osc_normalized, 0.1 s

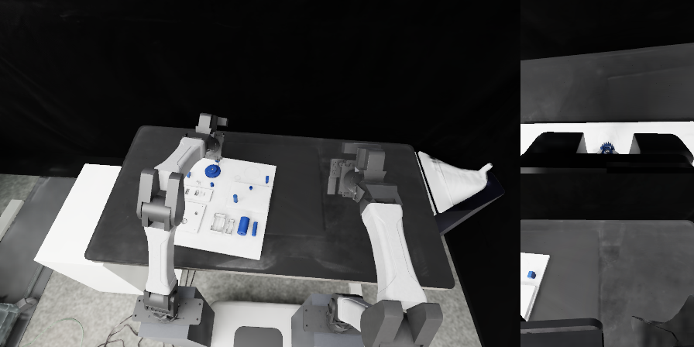R 332 -250 207, 72 1 -69, 1 -100 -1, 72. L 528 175 59, 60 -9 -79, -15 -99 -1, 12. Camera -118 -5 913, 56 1 -83, 5 -100 3

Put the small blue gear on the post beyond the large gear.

[0.000, 0.000, 0.000, 0.000, 0.000, 0.000, -0.95, 0.000, -0.001, -0.002, 0.000, 0.000, 0.000, 1.00]
